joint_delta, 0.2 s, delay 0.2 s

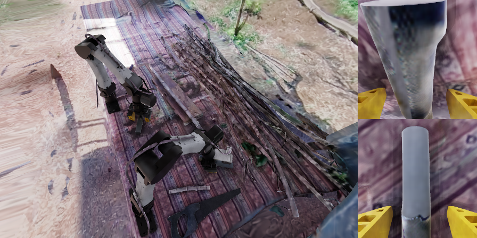R joints 17 107 63 -29 22 49, 384 -275 19, 37 -27 -89, -58 -82 1, 59. L joints -52 88 45 -43 13 -112, 123 115 11, -14 -18 -97, 86 -51 -3, 66. Camera 96 -508 881, 22 51 -83, 92 -39 0

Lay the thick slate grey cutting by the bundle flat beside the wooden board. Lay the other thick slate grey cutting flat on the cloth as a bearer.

R500500500500500500499 L501493498501499501501
